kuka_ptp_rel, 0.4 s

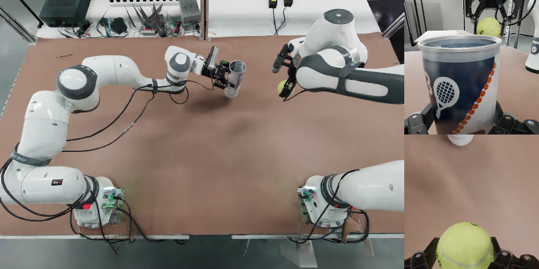R joints 14 -16 10 -142 0 128 -35, 414 -340 251, 5 -3 -100, 87 -49 6, 68. L joints 0 80 -68 -78 -19 149 104, 521 -141 176, -24 -94 -25, -97 25 0, 74. Camera -54 19 936, 35 1 -94, 0 -100 -1

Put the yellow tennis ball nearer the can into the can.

R: PTP_REL {A1 0.86, A2 6.78, A3 2.48, A4 11.41, A5 -1.18, A6 -4.75, A7 4.18}
R: GRIP(28.1)
L: GRIP(34.4)
